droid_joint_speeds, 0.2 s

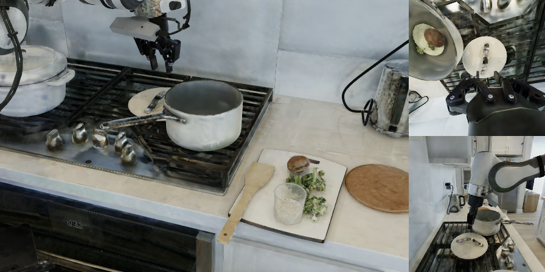R joints 26 26 7 -84 -5 119 1, 626 383 171, 15 8 -99, -53 85 -1, 46. Camera 198 -799 724, 36 77 -53, 90 -43 0

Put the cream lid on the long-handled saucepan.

[0.03, 0.00, 0.00, -0.05, -0.03, 0.11, 0.05, 0.47]
